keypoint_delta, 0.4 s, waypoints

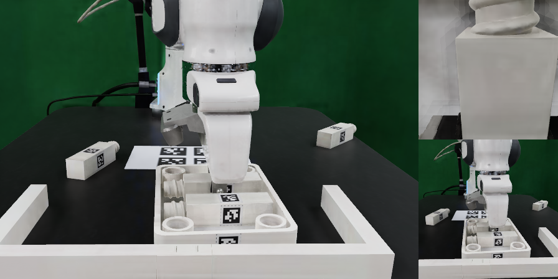R 14 205 523, 2 100 2, -11 -2 99, 30. Camera 239, 1 28 96, 100 -2 0

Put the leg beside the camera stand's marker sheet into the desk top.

R501502501495499509498501480
